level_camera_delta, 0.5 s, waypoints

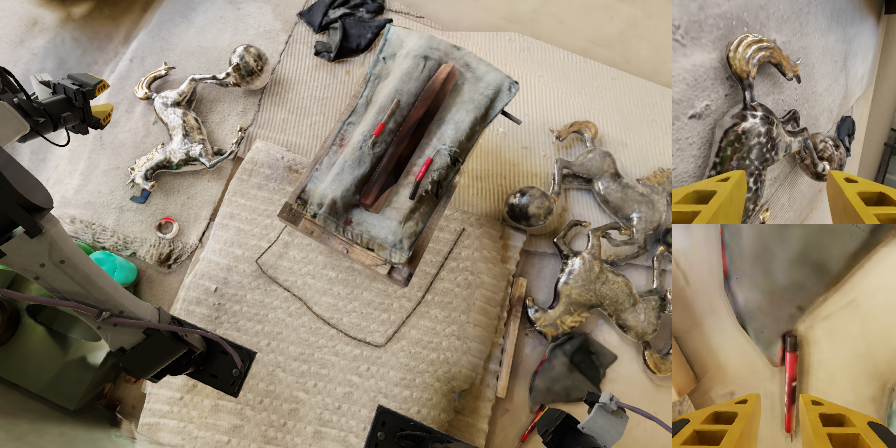R 405 734 -188, 13 97 18, 76 2 -65, 19. L -487 656 453, 32 60 73, 25 -80 54, 40. Camera 782, 0 97 26, 100 0 0

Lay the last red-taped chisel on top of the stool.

R497513491500500499509 L500500500500500500501
